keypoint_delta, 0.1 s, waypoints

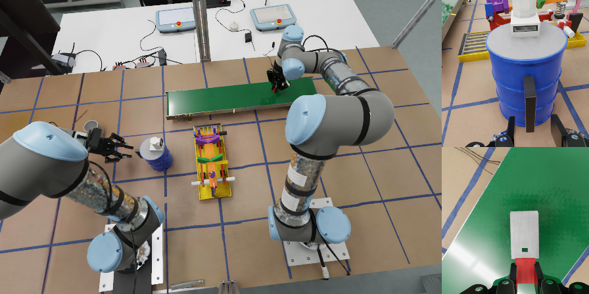R 255 897 736, 0 100 -1, 66 -1 -75, 19. L -428 908 401, 85 53 -1, -1 1 -100, 39. Camera 1019, -2 91 42, 100 2 0

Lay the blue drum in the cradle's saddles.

R500500500512499487487500516 L512508501499499493500499502
